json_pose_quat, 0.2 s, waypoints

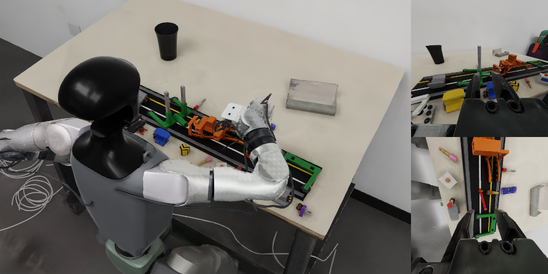R 322 -153 118, 31 18 -93, 95 2 31, 37. L 229 157 101, 96 -27 -2, -27 -96 1, 21. Camera -354 -464 923, 56 39 -73, 57 -82 0
{"right": {"position": [0.322, -0.153, 0.118], "rotation": [0.049, 0.679, 0.712, 0.174], "gripper": 0.037}, "left": {"position": [0.229, 0.157, 0.101], "rotation": [0.099, 0.708, -0.094, 0.693], "gripper": 0.021}}

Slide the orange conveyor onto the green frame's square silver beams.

{"right": {"position": [0.322, -0.117, 0.115], "rotation": [0.097, 0.559, 0.813, 0.135], "gripper": 0.036}, "left": {"position": [0.221, 0.156, 0.112], "rotation": [0.105, 0.697, -0.095, 0.703]}}
